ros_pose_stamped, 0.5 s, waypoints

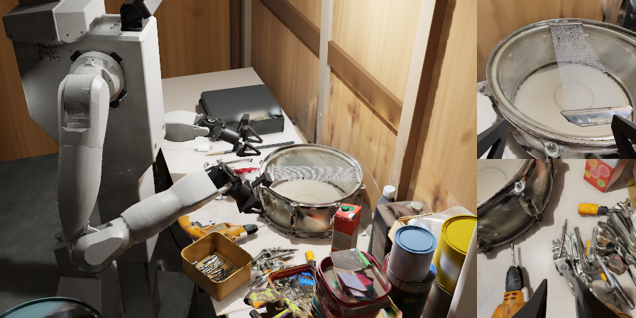R 485 -111 215, 57 27 -78, 34 -94 -8, 24. L 450 240 226, 93 -2 -36, -2 -100 2, 89. Camera 580 -1529 1383, -10 82 -56, 99 12 0
right_pose: {position: {x: 0.4847, y: -0.1114, z: 0.2150}, orientation: {x: -0.931, y: -0.148, z: -0.321, w: 0.095}}
right_gripper: {position: 0.0237}
left_pose: {position: {x: 0.4498, y: 0.2396, z: 0.2260}, orientation: {x: 0.824, y: -0.002, z: 0.567, w: 0.012}}
left_gripper: {position: 0.0891}

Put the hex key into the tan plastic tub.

right_pose: {position: {x: 0.4801, y: -0.1556, z: 0.1903}, orientation: {x: -0.965, y: -0.171, z: -0.194, w: 0.036}}
right_gripper: {position: 0.0245}
left_pose: {position: {x: 0.4509, y: 0.2376, z: 0.2269}, orientation: {x: 0.824, y: -0.002, z: 0.567, w: 0.012}}
